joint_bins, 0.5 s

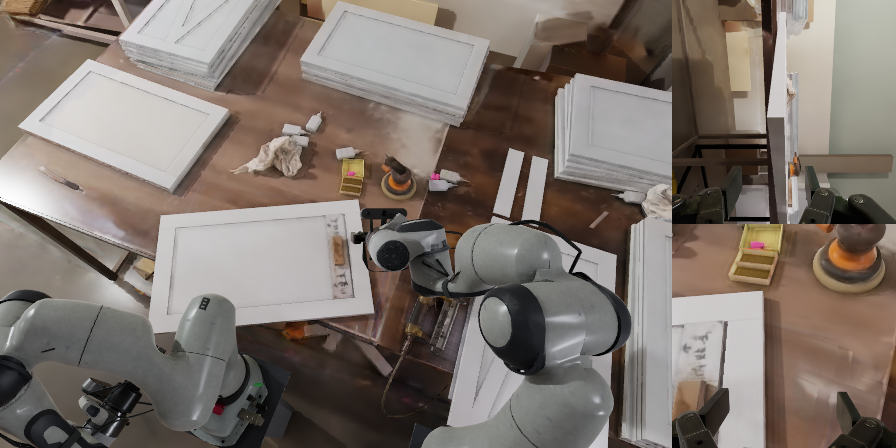R joints -3 29 33 -124 -105 164 101, 520 73 91, 53 20 -83, 36 -93 0, 88. L joints 104 61 26 -122 -55 72 103, -3 542 7, 100 -10 0, 0 0 100, 56. Camera -43 -15 1203, 44 17 -88, 36 -93 0

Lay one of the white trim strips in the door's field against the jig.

116 126 120 134 146 139 102 254 128 128 128 128 128 128 128 159
